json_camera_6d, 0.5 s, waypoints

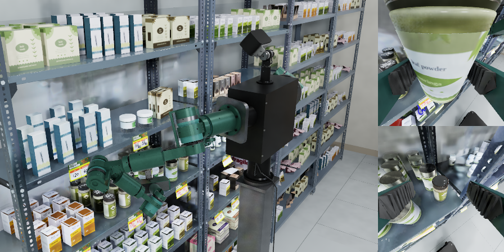R 3 127 2186, -34 19 92, 92 -14 37, 80. L -199 245 1794, -29 -9 95, 95 -11 28, 67. Camera 1041, 0 -94 -34
{"right": {"position": [0.003, 0.127, 2.186], "rotation": [-0.201, -0.971, 0.126, 0.917, -0.141, 0.373], "gripper": 0.080}, "left": {"position": [-0.199, 0.245, 1.794], "rotation": [-0.080, -0.990, -0.114, 0.952, -0.110, 0.285], "gripper": 0.067}}

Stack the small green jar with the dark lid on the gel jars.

{"right": {"position": [-0.013, 0.139, 2.218], "rotation": [-0.190, -0.973, 0.129, 0.923, -0.132, 0.361], "gripper": 0.072}, "left": {"position": [-0.196, 0.245, 1.796], "rotation": [-0.080, -0.990, -0.114, 0.952, -0.110, 0.285], "gripper": 0.053}}
